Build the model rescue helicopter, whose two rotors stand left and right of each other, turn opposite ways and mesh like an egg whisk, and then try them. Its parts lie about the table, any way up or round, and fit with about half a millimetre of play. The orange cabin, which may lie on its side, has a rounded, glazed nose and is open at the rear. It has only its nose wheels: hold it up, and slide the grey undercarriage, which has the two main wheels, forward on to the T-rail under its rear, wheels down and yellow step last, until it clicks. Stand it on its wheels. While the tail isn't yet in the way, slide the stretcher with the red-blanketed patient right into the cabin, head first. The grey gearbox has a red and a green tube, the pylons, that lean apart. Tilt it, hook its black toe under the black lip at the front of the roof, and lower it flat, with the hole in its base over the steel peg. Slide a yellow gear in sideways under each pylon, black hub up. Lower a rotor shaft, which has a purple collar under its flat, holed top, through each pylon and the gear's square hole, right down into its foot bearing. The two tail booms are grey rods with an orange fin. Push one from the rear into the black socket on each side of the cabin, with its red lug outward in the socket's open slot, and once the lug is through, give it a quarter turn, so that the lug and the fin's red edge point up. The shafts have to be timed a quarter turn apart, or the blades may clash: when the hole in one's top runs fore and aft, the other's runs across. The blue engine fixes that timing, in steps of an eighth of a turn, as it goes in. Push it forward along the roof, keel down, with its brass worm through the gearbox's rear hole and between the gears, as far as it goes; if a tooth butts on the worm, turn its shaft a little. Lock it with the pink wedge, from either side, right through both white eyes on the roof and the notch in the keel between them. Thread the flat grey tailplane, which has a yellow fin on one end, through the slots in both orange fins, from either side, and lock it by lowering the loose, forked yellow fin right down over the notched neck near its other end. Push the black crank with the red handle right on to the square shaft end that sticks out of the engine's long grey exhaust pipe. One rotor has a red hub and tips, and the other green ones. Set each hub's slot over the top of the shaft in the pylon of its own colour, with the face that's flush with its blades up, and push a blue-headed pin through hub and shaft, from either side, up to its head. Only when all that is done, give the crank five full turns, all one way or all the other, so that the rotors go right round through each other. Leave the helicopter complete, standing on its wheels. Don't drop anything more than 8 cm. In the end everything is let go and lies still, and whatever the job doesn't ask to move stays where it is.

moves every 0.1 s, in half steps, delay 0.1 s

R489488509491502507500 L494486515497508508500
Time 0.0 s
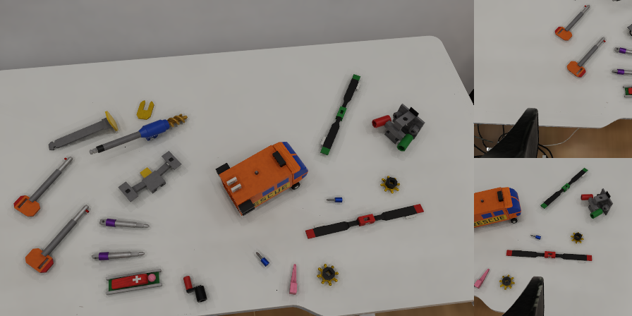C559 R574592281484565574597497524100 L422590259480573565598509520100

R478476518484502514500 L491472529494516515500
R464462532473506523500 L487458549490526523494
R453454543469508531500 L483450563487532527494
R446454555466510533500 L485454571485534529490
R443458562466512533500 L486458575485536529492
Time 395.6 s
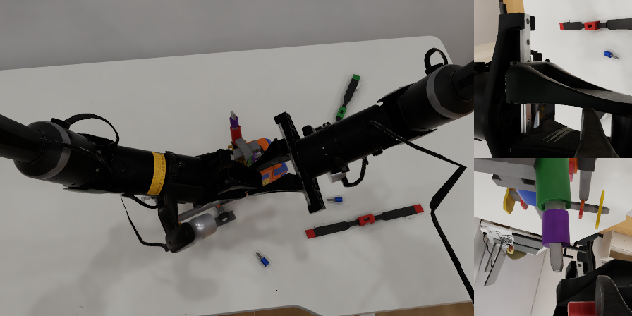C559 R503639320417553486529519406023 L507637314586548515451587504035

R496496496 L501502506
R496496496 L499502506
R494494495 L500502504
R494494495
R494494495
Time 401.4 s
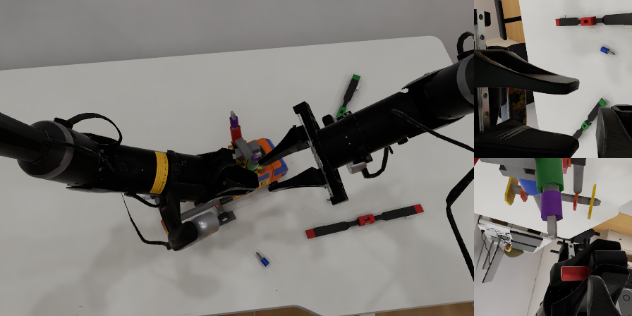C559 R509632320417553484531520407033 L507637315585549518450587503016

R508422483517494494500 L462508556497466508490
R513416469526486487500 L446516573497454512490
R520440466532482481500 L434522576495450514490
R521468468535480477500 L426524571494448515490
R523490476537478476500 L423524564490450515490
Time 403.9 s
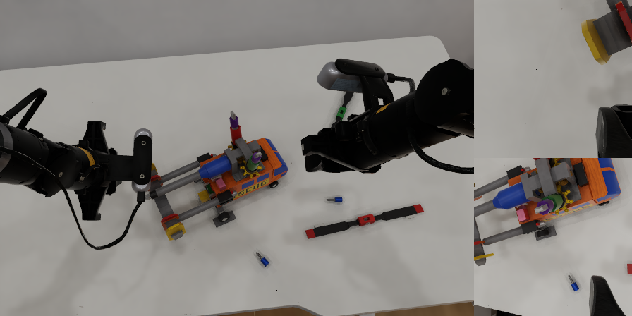C559 R527630322463589526593535515030 L454654331508590543501543410016

R496494518525480491500 L483512466477476492490
R497494514519486494500 L487510470483484492490
R495494512517488496500 L493508475485488492490
R495494512517488496500 L497506476485488492490
R493494513517486494500 L499508474483488492490
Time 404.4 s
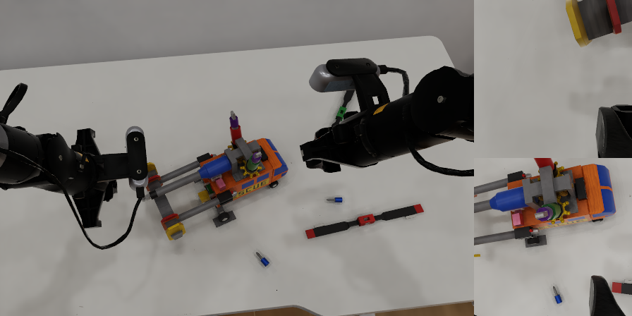C559 R527630324464588532592528528030 L452655328507593536516534407016

R493494513517486494500 L499508472483486492490
R493496513517486494500 L501508472483484490490
R493496511515490495500 L498506478487488493490
R495496508508494497500 L500504484490494495490
R496498504506496499500 L499504488492498497490
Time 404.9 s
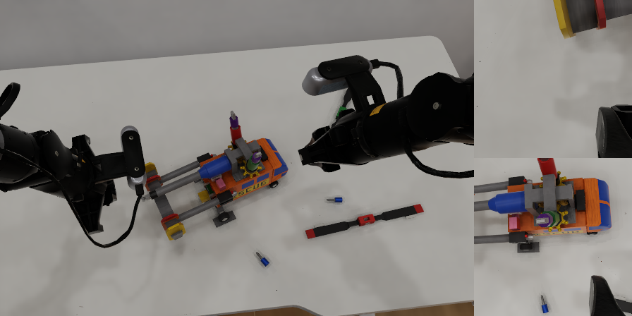C559 R527630326465586536590521538030 L452656325508595530524528407016

R496498504 L499502488494500499490
R496496504 L499502490494500499490
R494496501 L499502490494500499490
R496498502 L499504492
L498502496
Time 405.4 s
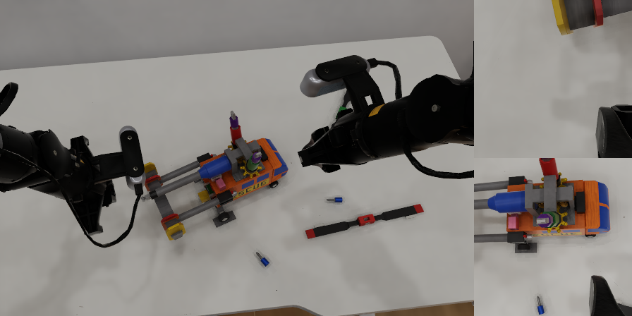C559 R527630326465586537590520540030 L452656324509595528525526407016

hold
hold
R495498508511490495500 L507502487491488493490
R490498515521478490500 L513502473483478486490
R488498521530470485500 L525500468478470480490
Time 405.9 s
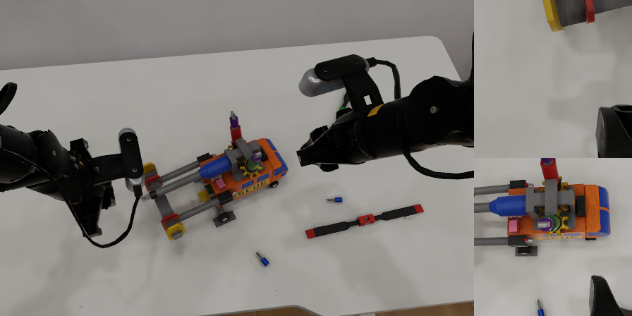C559 R526630327464584540589517543030 L453657322510596524528521406016

R488498523532464483500 L537496470476466475490
R484496520534464483500 L550494487482474478490
R480496520534462483500 L558494506490482483490
R476496520534464483500 L545496513495490491490
R476496520534462485500 L525502507496494496490
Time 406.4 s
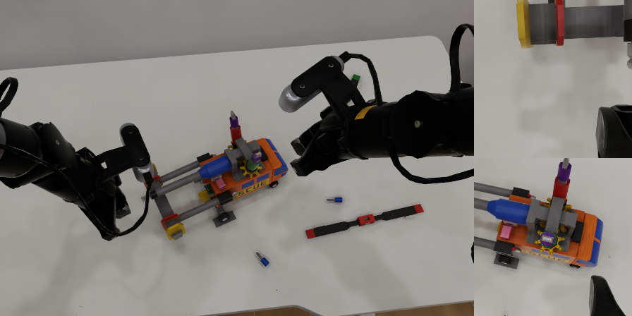C559 R522629332463578550574492567030 L460655321518597517546507411016

R472494517534462485500 L512506499
R468494515533462487500 L506508497
R465494510534462485500 L504508496
R463494510534462485500 L504508498
R461494508536460486495 L504506498
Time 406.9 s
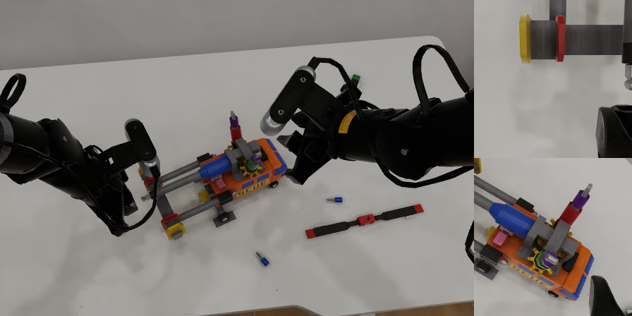C559 R517629334456571556556472578030 L461655320518597516547505412016

R459494508536462486495 L504502500
R455496503536460486500
R452498501536460486500
R450498499535460488500
R446498498535460490500
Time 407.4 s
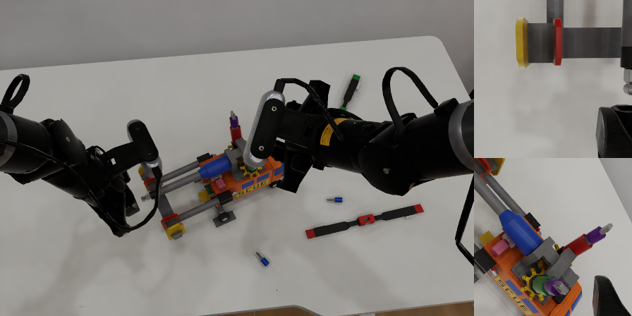C559 R508630335446562558528448581026 L461656321519597515547505412016

R444498496537460492500
R440498494537460492500
R439502492537460494500
R437506489537460494500
R435514483537460496500
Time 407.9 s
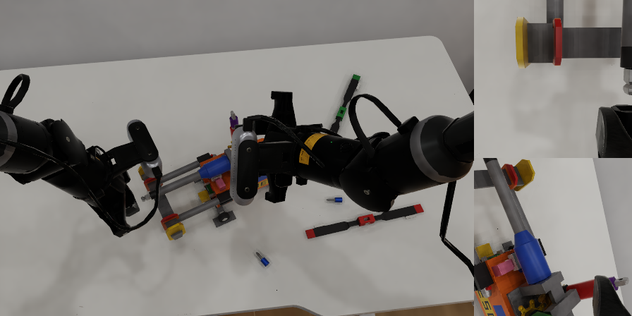C559 R497634333435553554502430571026 L461656321519597515547505412016

R434522481537460496500
R434536479534462498500
R438544477530464499500
R450540481526470501500
R463538488518478502500
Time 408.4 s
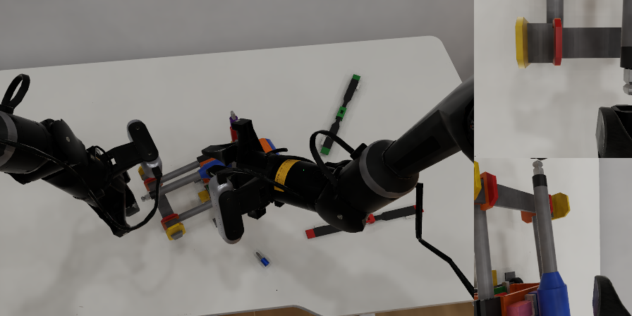C559 R488643329425546547486418556026 L461656321519597515547505412016

R475534493512486501500
R480530496508490503500
R484524496506492503500
R484518498506494503500
R486512499506494503500
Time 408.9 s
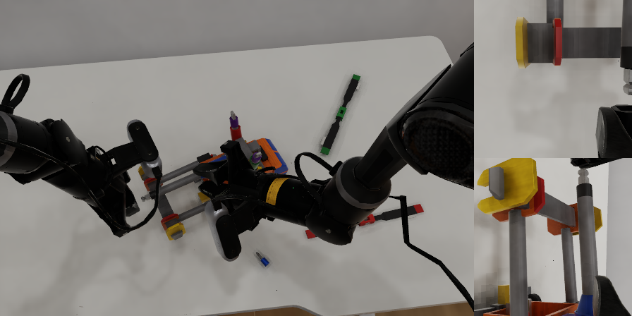C559 R485652327422544544482416551026 L461656321519597515547505412016

R486510499504494502500
R488508501504496502500
R488508501504496502500
R488510499504496502500
R490504501504496502500
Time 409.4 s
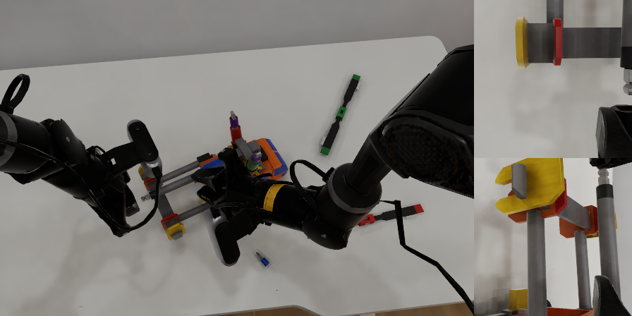C559 R484655327421544544481416550026 L461656321519597515547505412016

R492500501
R492494501
R492492501
R492492501
R492492501
R494494501
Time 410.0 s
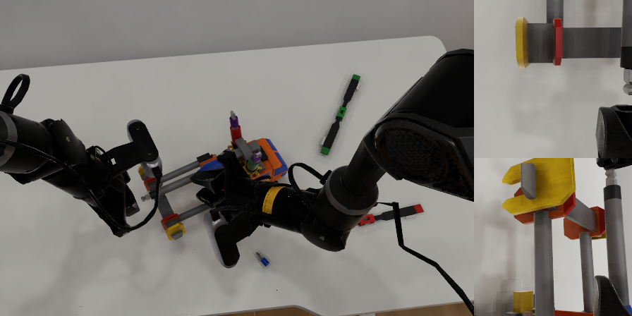C559 R483655327421543543481415549026 L461656321519597515547505412016

R496496502
hold
hold
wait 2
R489506507
R481510512
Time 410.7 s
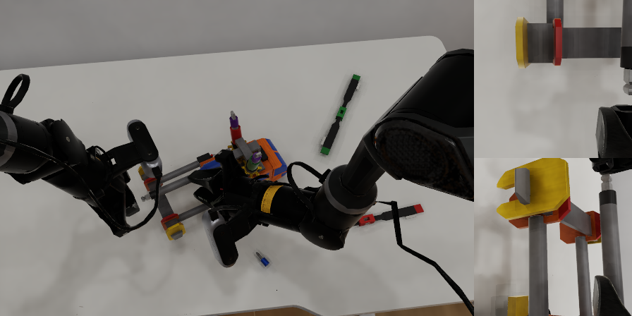C559 R482655327420542543481414548026 L461656321519597515547505412016

R478514514
R481518510
R489518505494502497500
R492518501494502497500
R490516501494502497500
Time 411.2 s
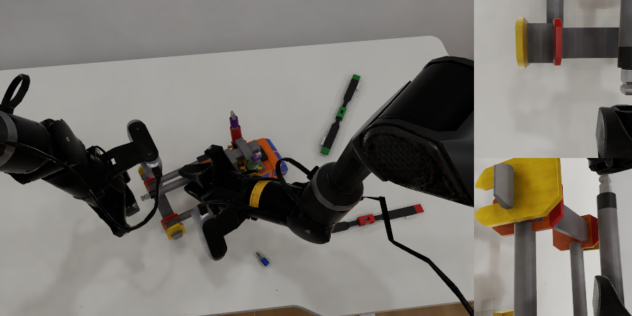C559 R478656330419540543482414547026 L461656321519597515547505412016

R489516505
R489516505494502497500
R491516505494502497500
R496514502
R498512498
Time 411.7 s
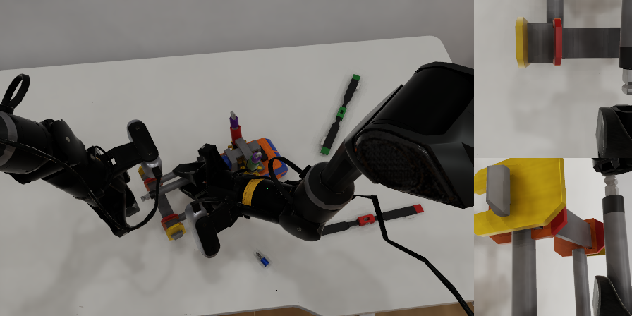C559 R476657332419540543482414547026 L461656321519597515547505412016

R500510496
R502510496
R502510498
R502510498
R502508498
R502504498
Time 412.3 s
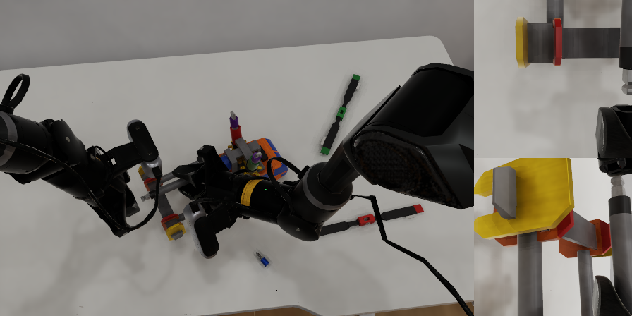C559 R476658331420542543481415549026 L461656321519597515547505412016

hold
hold
hold
R500500500500500500482
R500500500500500500482
